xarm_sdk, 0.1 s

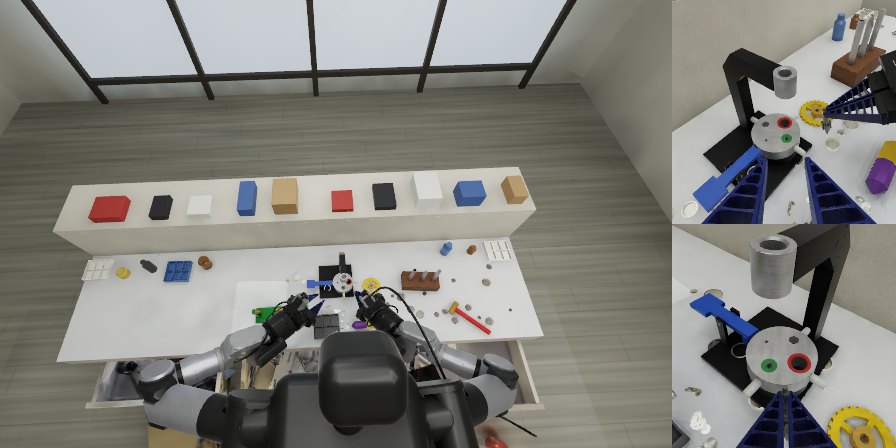R 397 -76 105, 74 52 -43, 61 -78 10, 5. L 361 65 187, 61 -70 -38, -76 -65 0, 30. Camera 31 19 1317, 49 -2 -87, -5 -100 0
right.set_servo_cartesian([397.4, -75.9, 105.2, 166.3, -63.9, 50.3])
right.set_gripper_position(44)
left.set_servo_cartesian([361.1, 65.4, 186.6, -179.4, -67.9, -49.8])
left.set_gripper_position(244)

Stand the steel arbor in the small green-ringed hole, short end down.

right.set_servo_cartesian([402.4, -58.1, 121.9, 173.1, -72.0, 39.6])
right.set_gripper_position(0)
left.set_servo_cartesian([361.1, 65.3, 186.5, -179.1, -67.9, -50.0])
left.set_gripper_position(245)
